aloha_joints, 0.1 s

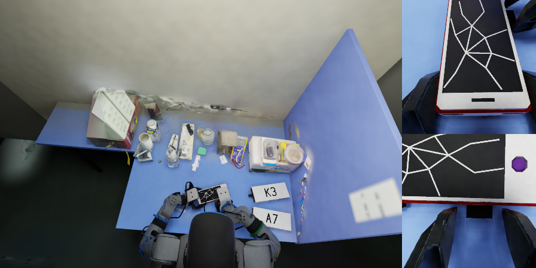R joints -20 -26 38 -27 86 56 -67, 216 -55 19, 48 17 -86, 34 -94 0, 42. L joints -5 32 -18 -4 -3 11 -49, 231 37 11, 30 -82 -48, -94 -34 0, 69. Camera 6 42 1026, 50 2 -87, 8 -100 2
[-0.079, 0.563, -0.314, -0.071, -0.053, 0.191, -0.864, 0.84, -0.351, -0.457, 0.670, -0.474, 1.494, 0.977, -1.166, 0.51]

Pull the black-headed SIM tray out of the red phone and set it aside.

[-0.079, 0.563, -0.314, -0.071, -0.053, 0.191, -0.864, 0.71, -0.343, -0.465, 0.667, -0.475, 1.483, 0.970, -1.144, 0.18]
